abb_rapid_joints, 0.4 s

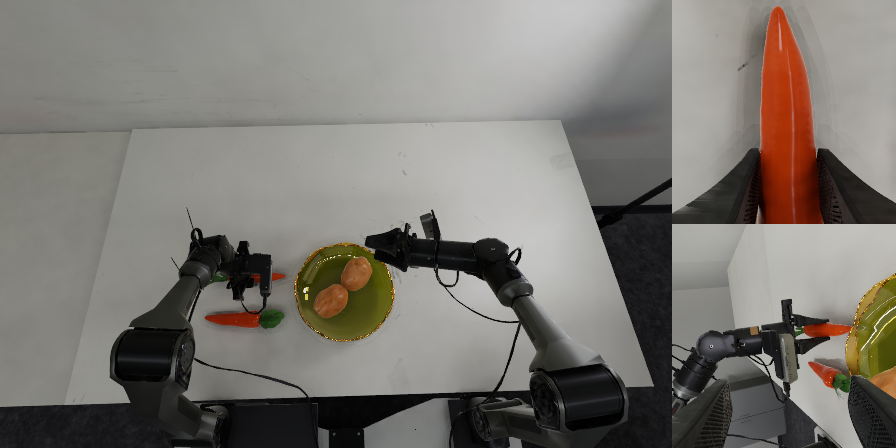R joints 6 93 -56 83 61 -27, 334 -66 223, 25 90 -36, -9 -35 -93, 65. L joints -4 108 -63 -15 50 98, 332 234 30, 1 -17 -98, -100 4 -2, 29. Camera 76 28 941, 40 -1 -91, -3 -100 0
T_ROB_R: MoveAbsJ [6.1,93.0,-55.7,82.6,61.0,-27.0], vmax, fine, tool0;
T_ROB_R: g_MoveTo 64.9;
T_ROB_L: MoveAbsJ [-3.8,107.8,-63.0,-15.1,50.1,98.2], vmax, fine, tool0;
T_ROB_L: g_MoveTo 28.6;

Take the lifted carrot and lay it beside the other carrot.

T_ROB_R: g_MoveTo 65.6;
T_ROB_L: MoveAbsJ [-3.7,108.6,-61.8,-15.2,49.7,98.3], vmax, fine, tool0;
T_ROB_L: g_MoveTo 52.3;
